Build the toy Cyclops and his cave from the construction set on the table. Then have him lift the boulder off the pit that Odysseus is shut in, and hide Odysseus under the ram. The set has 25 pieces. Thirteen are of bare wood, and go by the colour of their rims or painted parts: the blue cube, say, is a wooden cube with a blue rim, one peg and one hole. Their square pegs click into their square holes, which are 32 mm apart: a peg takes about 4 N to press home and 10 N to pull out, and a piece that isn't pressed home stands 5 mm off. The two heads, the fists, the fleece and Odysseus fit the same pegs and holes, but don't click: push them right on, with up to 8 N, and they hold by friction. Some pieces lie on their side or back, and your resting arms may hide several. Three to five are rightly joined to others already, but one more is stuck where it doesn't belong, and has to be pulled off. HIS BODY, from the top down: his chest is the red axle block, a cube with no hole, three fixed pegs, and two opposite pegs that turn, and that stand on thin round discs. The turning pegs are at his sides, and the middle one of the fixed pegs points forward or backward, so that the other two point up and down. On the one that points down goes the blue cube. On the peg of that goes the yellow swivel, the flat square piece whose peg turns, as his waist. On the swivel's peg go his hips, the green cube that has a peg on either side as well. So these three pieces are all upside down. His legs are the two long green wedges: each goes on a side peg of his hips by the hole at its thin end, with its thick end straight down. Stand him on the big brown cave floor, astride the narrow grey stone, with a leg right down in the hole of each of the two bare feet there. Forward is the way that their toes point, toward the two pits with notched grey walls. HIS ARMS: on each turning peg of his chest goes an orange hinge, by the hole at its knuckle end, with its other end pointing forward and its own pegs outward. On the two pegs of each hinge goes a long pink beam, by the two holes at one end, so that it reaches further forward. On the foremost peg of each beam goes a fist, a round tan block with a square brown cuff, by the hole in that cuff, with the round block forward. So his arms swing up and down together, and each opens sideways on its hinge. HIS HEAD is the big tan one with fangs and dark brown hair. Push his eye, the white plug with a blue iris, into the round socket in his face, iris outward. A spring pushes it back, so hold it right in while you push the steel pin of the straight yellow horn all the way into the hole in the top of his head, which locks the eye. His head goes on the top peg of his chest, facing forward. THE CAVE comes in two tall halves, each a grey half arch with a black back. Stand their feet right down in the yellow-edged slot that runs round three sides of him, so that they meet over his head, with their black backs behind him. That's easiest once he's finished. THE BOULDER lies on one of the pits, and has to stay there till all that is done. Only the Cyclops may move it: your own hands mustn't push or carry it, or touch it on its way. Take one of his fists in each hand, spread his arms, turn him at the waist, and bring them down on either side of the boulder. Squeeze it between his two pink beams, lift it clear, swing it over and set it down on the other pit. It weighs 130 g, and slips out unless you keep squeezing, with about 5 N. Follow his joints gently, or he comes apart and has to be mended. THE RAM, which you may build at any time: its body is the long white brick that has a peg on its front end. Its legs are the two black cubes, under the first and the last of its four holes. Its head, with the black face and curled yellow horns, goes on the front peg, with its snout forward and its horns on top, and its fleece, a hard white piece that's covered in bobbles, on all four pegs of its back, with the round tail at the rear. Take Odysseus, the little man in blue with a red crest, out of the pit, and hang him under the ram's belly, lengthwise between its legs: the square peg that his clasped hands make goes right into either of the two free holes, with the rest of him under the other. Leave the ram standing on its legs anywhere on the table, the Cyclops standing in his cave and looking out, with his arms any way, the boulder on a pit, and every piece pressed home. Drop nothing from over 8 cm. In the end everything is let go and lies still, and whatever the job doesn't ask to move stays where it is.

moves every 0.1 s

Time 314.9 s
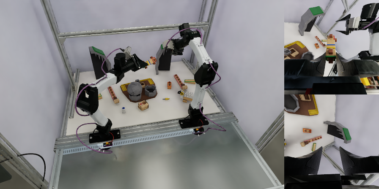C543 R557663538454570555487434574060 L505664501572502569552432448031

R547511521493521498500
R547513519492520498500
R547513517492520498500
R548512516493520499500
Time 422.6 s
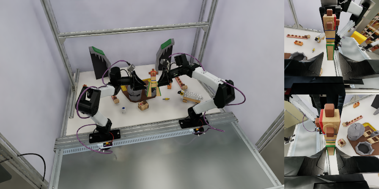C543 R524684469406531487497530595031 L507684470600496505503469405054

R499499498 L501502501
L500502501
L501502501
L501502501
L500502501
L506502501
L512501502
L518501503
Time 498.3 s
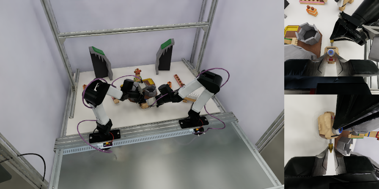C543 R519740486429561537473429565015 L507730483582545536539503408027

R500502501499503501490 L495510494497500503490
R500502501 L496510494497500503490
L496510494497500503490
L496510494497500502490
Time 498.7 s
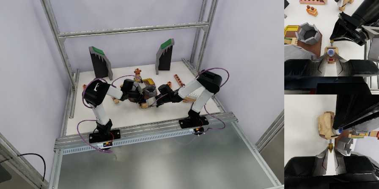C543 R519741486430561537474429566015 L507730483582545536539503408027

L496510494497500502490
L496510494497500503490
L496510494497500503490
L495510494497500503490
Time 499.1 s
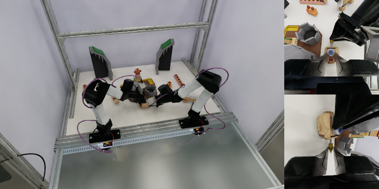C543 R519741486430560538475429566015 L507730483582545536539503408027

L496510494497500502490
L495510494497500503490
L496510494497500503490
R501502499 L496510494497500503490
R501502499 L496510494497500502490
R501501500 L496510494497500503490
R502501500 L496510494497500503490
L496510494497500502490
L496510494497500502490
L496510494497500503490
L496510494497500503490
L496510494497500503490
L496510494497500502490
L495510494497500503490
L496510494497500503490
L496510494497500503490
L496510494497500502490
L496510494497500502490
L496510494497500503490
L496510494497500503490
L496510494497500503490
L496510494497500503490
R499501499 L496510494497500502490
R496500498 L496510494497500503490
R494500498 L496510494497500503490
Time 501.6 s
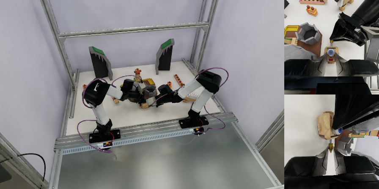C543 R519741486430560538475429566015 L507730483582545536539503408027

R492500497 L496510494497500503490
R491500498 L496510494497500503490
R490500499 L496510494497500502490
R490500500 L496510494497500503490
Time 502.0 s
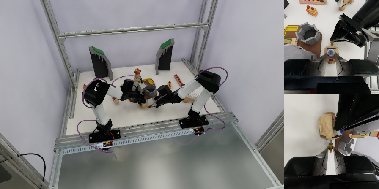C543 R519742485431561539474429565015 L507730483582545536539503408027

R490498500 L496510494497500503490
R489496500 L496510494497500503490
R489494501 L496510494497500502490
R489494501 L496510494497500503490
R489494501 L496510494497500503490
R489494501 L496510494497500503490
R489494501 L496510494497500503490
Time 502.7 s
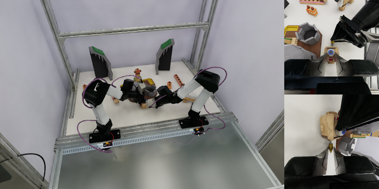C543 R519742485432562539474429566015 L507730483582545536539503408027

R489494501 L496510494497500503490
R490494500 L496510494497500502490
R491493499500498503490 L496510494497500503490
R491493499500498503490 L496510494497500503490
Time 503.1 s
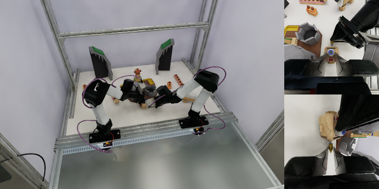C543 R519743485433563540474430567015 L507730483582545536539503408027

R491493499500498503490 L496510494497500503490
R494495500500498503490 L496510494497500503490
R497496500500499502490 L496510494497500503490
R500498501500499501490 L496510494497500502490
R503499502500500501490 L496510494497500503490
R504500502 L496510494497500503490
R503498502500499501490 L496510494497500503490
R502496501500497503490 L496510494497500502490
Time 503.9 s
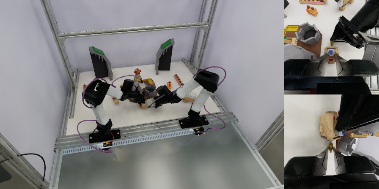C543 R519743485433563539474430567015 L507730483582545536539503408027

R502494501500496504490 L496510494497500502490
R502492502501495505490 L496510494497500503490
R503493501502496504490 L496510494497500503490
R503496500502496503490 L496510494497500503490
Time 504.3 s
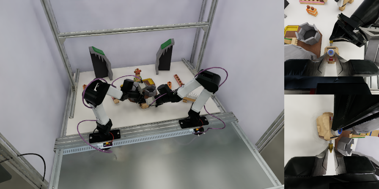C543 R519741486430561538475430568015 L507730483582545536539502408027

R504499499502497501490 L496510494497500503490
R504500500 L496510494497500502490
R505500500 L496510494497500502490
R505500501 L496510494497500503490
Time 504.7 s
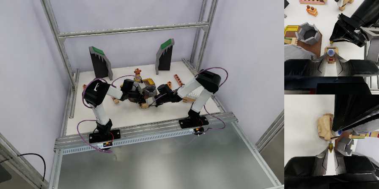C543 R518741486429561536475431567015 L507730483582545536539502408027

R506500501 L496510494497500503490
R506500501 L496510494497500503490
R506500501 L496510494497500503490
R506500501 L496510494497500503490
R506500501 L496510494497500503490
R505500501 L496510494497500502490
R503500501 L496510494497500503490
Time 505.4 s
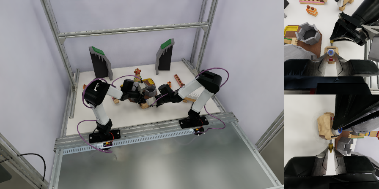C543 R519740486428560537475429566015 L507730483582545536539502408027

R502501501 L496510494497500503490
R502502501 L496510494497500503490
R502502500 L496510494497500502490
R502502500 L496510494497500502490
R503503500 L496510494497500503490
R502503500 L496510494497500503490
R502503500 L496510494497500503490
R502503500 L496510494497500503490
R502503500 L496510494497500503490
R502503500 L496510494497500502490
R502503500 L496510494497500502490
R502502500 L496510494497500503490
R502502500 L496510494497500503490
R502502500 L496510494497500503490
R502502500 L496510494497500503490
R502502500 L496510494497500503490
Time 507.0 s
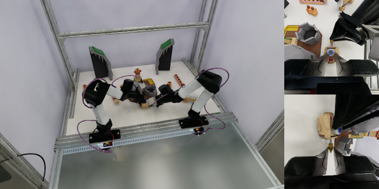C543 R519740486428559537475429565015 L507730483582545536539502408027

L496510494497500503490
L496510494497500503490
L496510494497500502490
L496510494497500503490
L496510494497500503490
L496510494497500503490
L496510494497500503490
L496510494497500503490
L496510494497500503490
L496510494497500503490
L496510494497500503490
L496510494497500503490
L496510494497500503490
L496510494497500503490
R500500502 L496510494497500502490
R499500505501501498490 L496510494497500503490
R499500504 L496510494497500503490
R498500503 L496510494497500503490
R497499503 L496510494497500503490
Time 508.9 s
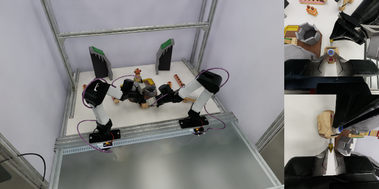C543 R520741486429560537474429565015 L507730483582545536539502408027

R497499503 L496510494497500503490
R497498503 L496510494497500503490
R496498503 L496510494497500503490
R497498503 L496510494497500503490
R496498503 L496510494497500503490
R496498503 L496510494497500502490
R496498503 L496510494497500503490
R496498503 L496510494497500503490
R496497503 L496510494497500503490
R496496503 L496510494497500503490
R496495503 L496510494497500503490
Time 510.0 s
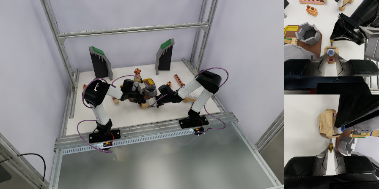C543 R520742486430561537473430566015 L507730483582545536539502408027

R495494503 L496510494497500503490
R495494503 L496510494497500503490
R495494503 L496510494497500502490
R495494503 L496510494497500503490
R495494503 L496510494497500503490
R496495502 L496510494497500503490
R498498501 L496510494497500503490
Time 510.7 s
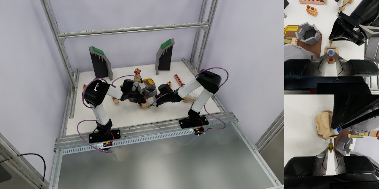C543 R519740487429560538474429565015 L507730483582545536539502408027

L496510494497500503490
L496510494497500503490
L496510494497500502490
L496510494497500502490
R500501501 L496510494497500503490
R499502503 L496510494497500503490
R499501503 L496510494497500503490
R498499502 L496510494497500503490
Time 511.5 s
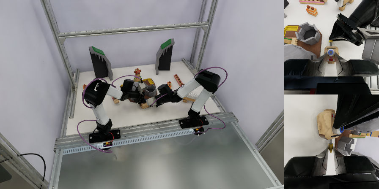C543 R519742487431562537473430566015 L507730483582545536539502408027

R498496503 L496510494497500503490
R498495503 L496510494497500502490
R498496503 L496510494497500502490
R498496503 L496510494497500503490
R498496503 L496510494497500503490
R498496503 L496510494497500502490
R498496503 L496510494497500503490
R498496503 L496510494497500503490
R498496502 L496510494497500503490
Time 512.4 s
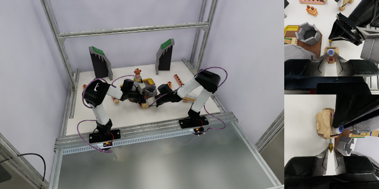C543 R520742488431561538473429565015 L507730483582545536539502408027

R497497501 L496510494497500502490
R497497500 L496510494497500502490
R498497500 L496510494497500503490
R498498500 L496510494497500503490
R498498499 L496510494497500503490
R498498499 L496510494497500503490
R498498500 L496510494497500503490
R498498500 L496510494497500503490
R498498500 L496509494497500502490
R498498499 L496510494497500502490
R498498500 L496510494497500503490
R498498500 L496510494497500503490
R498498499 L496510494497500503490
R498498499 L496510494497500502490
R499499499 L496510494497500503490
R499499499 L496510494497500503490
R499499499 L496510494497500503490
L496510494497500502490
L496510494497500503490
L496510494497500503490
L496510494497500503490
L496510494497500502490
L496510494497500502490
L496510494497500503490
L496510494497500503490
L496510494497500503490
L496509494497500502490
L496510494497500503490
R500499497 L496510494497500503490
R500498494 L496510494497500503490
R500498494 L496510494497500502490
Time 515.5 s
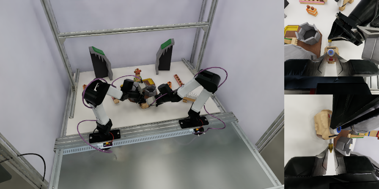C543 R519740488429560538474428565015 L507730483582545536539502408027

R502499496 L496510494497500503490
R503502496 L496510494497500503490
R504503497 L496510494497500503490
R503503497 L496510494497500503490
R504503497 L496510494497500503490
R504504497 L496510494497500502490
R504503497 L496510494497500502490
R504503497 L496510494497500503490
R504504497 L496510494497500503490
R504504497 L496510494497500502490
R504504497 L496510494497500502490
R504503497 L496510494497500503490
R504504497 L496510494497500503490
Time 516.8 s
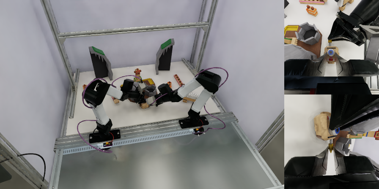C543 R518740488429559538474428564015 L507730483582545536539502408027

R504504497 L496510494497500502490
R503504497 L496510494497500503490
R503504497 L496510494497500503490
R503504497 L496510494497500503490
R503504497 L496510494497500502490
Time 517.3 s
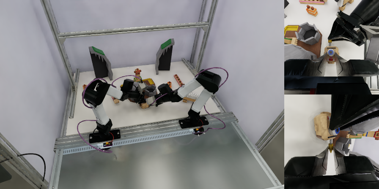C543 R518739488429559538474428564015 L507730483582545536539502408027

R503504497 L496510494497500502490
R503504498 L496510494497500503490
R503503498 L496509494497500503490
R503502499 L496510494497500503490
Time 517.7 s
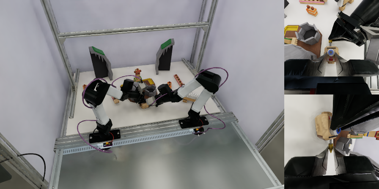C543 R518740487430560538474428565015 L507730483582545536539502408027

R502502499 L496510494497500502490
R502501499 L496510494497500503490
R502502500 L496510494497500503490
R502502500 L496510494497500503490
R502502500 L496510494497500503490
R502501500 L496510494497500502490
R502501500 L496510494497500502490
R502502500 L496510494497500503490
R502501500 L496510494497500503490
R502501500 L496510494497500503490
R502501500 L496509494497500502490
R502501500 L496510494497500502490
R502501500 L496510494497500503490
R502501500 L496510494497500503490
R502502500 L496510494497500503490
